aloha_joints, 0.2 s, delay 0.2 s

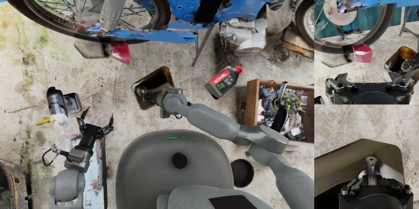R joints -28 81 -45 67 -84 23 -40, 402 145 58, 21 38 -90, -13 93 36, 15. L joints 113 -65 -51 -115 -22 10 21, 310 331 255, 79 -23 -56, -28 -96 0, 97. Camera 298 201 1021, 5 -13 -99, 0 -99 13
[1.979, -1.129, -0.888, -2.010, -0.379, 0.172, 0.364, 1.00, -0.490, 1.421, -0.786, 1.171, -1.462, 0.394, -0.696, 0.16]

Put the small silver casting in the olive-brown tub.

[1.979, -1.129, -0.888, -2.010, -0.379, 0.172, 0.364, 1.00, -0.472, 1.435, -0.827, 1.139, -1.439, 0.368, -0.676, 0.00]
